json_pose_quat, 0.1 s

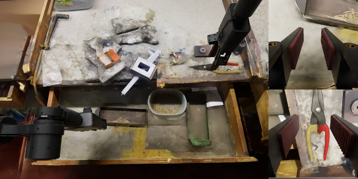R 656 -269 63, 6 0 -100, 100 -4 6, 47. L 429 150 -81, 19 -7 -98, 14 -99 9, 27. Camera 232 -34 656, 45 7 -89, 6 -100 -4
{"right": {"position": [0.656, -0.269, 0.063], "rotation": [0.021, 0.719, 0.694, 0.021], "gripper": 0.047}, "left": {"position": [0.429, 0.150, -0.081], "rotation": [0.041, 0.992, 0.075, 0.093], "gripper": 0.027}}

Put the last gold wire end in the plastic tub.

{"right": {"position": [0.656, -0.269, 0.064], "gripper": 0.048}, "left": {"position": [0.394, 0.199, -0.098], "rotation": [0.016, 0.989, 0.127, 0.070], "gripper": 0.029}}
